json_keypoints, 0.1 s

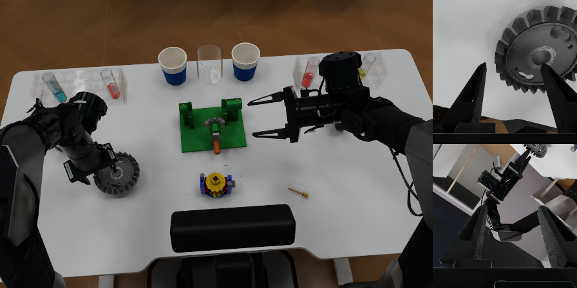R 342 -83 218, 12 94 -33, -78 -11 -61, 55. L 309 274 64, 0 0 -100, 43 -90 0, 57. Camera -31 16 819, 47 -2 -88, -7 -100 -1
{"right": {"points": [327.3, -195.8, 257.5, 371.5, -79.2, 241.1, 312.6, -87.5, 195.2]}, "left": {"points": [309.5, 274.2, 184.0, 325.6, 239.5, 63.9, 292.8, 309.1, 64.1]}}

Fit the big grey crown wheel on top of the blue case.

{"right": {"points": [327.4, -195.7, 256.5, 371.9, -79.1, 240.3, 312.4, -87.4, 194.1]}, "left": {"points": [309.3, 274.1, 177.7, 325.3, 239.6, 57.6, 292.6, 309.0, 57.8]}}
